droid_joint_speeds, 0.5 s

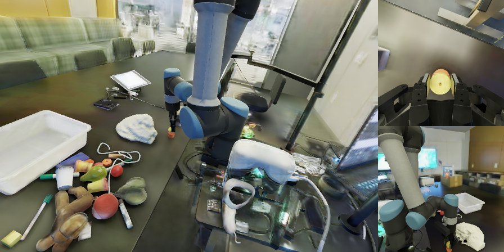R joints -227 -81 153 -160 -97 114, 267 -128 62, -11 -4 -99, -34 94 0, 33. Camera 39 666 592, 15 -84 -53, -95 -27 15

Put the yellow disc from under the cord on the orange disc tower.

[0.00, 0.07, 0.01, -0.08, 0.00, 0.00, 0.44]
